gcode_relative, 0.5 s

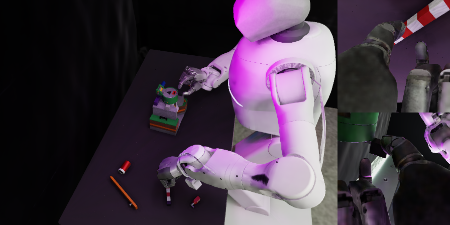R 374 -5 188, 52 82 -24, -48 5 -88, 27, tips -49 -75 200, -46 -110 199, -28 -77 98, -6 -78 91, 12 -85 82. L 349 364 39, 2 2 -100, 96 26 2, 26, tips -47 79 196, -45 113 195, -26 79 99, -6 81 93, 13 87 83. Camera 227 890 994, 16 -67 -72, -97 -22 0

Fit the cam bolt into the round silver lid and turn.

T1 G91 G1 X-3.9 Y-6.4 Z1.5 A0.0 B0.0 C0.0 S30.1
T2 G91 G1 X0.0 Y0.0 Z0.0 A0.0 B0.0 C0.0 S28.1
